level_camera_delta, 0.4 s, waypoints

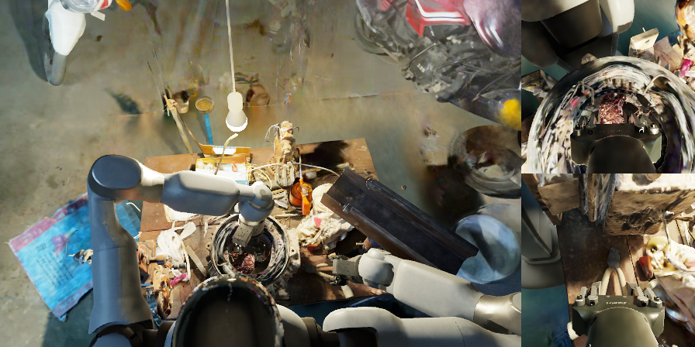R 243 1184 242, -28 94 19, 11 -16 98, 49. L -21 1112 243, -5 93 -37, -91 10 39, 45. Camera 1217, 1 89 46, 100 -2 0

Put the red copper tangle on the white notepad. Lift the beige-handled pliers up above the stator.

R503489499500500500457 L499486507500500500455
